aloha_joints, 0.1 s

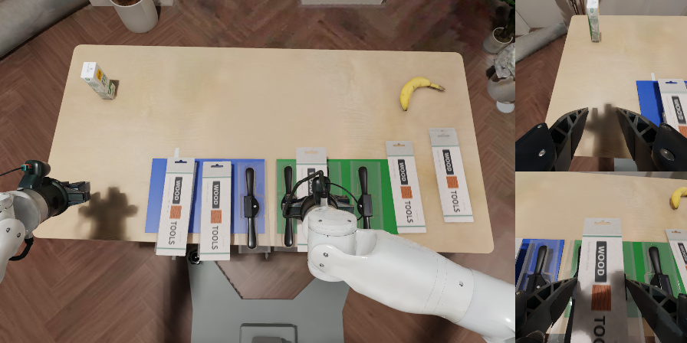R joints -17 -52 -4 -106 127 15 -71, 463 -76 98, 51 1 -86, 6 -100 3, 73. L joints 10 -2 6 -96 -101 43 15, 450 470 140, 50 3 -86, 6 -100 0, 42. Camera 293 32 854, 29 3 -96, 7 -100 -1
[0.170, -0.030, 0.100, -1.672, -1.758, 0.744, 0.258, 0.53, -0.301, -0.901, -0.073, -1.856, 2.219, 0.255, -1.238, 0.93]

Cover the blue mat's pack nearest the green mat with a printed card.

[0.170, -0.030, 0.100, -1.672, -1.758, 0.744, 0.258, 0.53, -0.313, -0.980, -0.072, -1.831, 2.225, 0.219, -1.277, 0.84]
